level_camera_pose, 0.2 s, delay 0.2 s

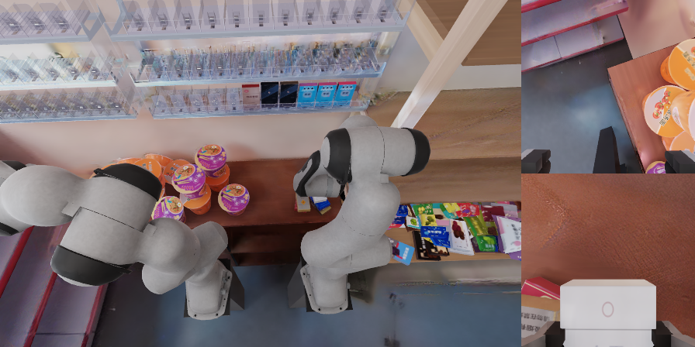R 238 1036 541, -1 100 0, 98 1 21, 49. L -704 759 335, 0 100 0, 31 0 95, 78. Camera 1104, -2 85 52, 100 2 0
R560759385499600500598501521049 L324690334500600500531500595078

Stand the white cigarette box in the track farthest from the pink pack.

R558750386505600500597496522049
